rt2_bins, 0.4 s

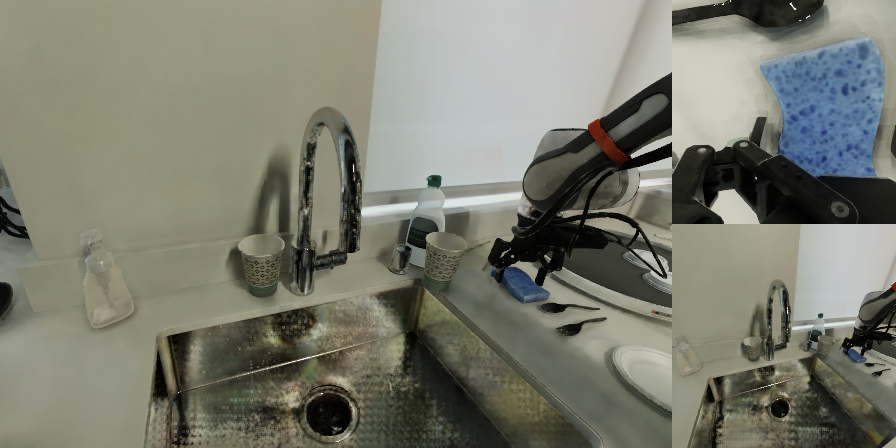R 552 -80 10, -1 0 -100, 43 90 -1, 88. Camera 140 570 416, 83 -37 -41, -38 -92 6

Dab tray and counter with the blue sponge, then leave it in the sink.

0 128 128 128 128 128 128 0
